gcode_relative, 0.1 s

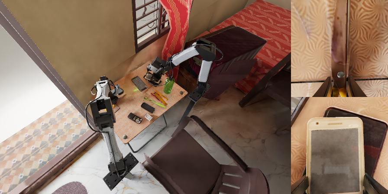R 342 -222 31, 46 16 -87, 35 -94 0, 54. L 390 147 20, -1 -17 -99, -100 -6 2, 17. Camera -152 353 946, 38 -37 -85, -70 -71 0

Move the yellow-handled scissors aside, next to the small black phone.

T1 G91 G1 X0.8 Y0.3 Z11.9 A0.0 B0.0 C0.0 S14.2
T2 G91 G1 X-0.2 Y0.0 Z9.8 A0.0 B0.0 C0.0 S0.0
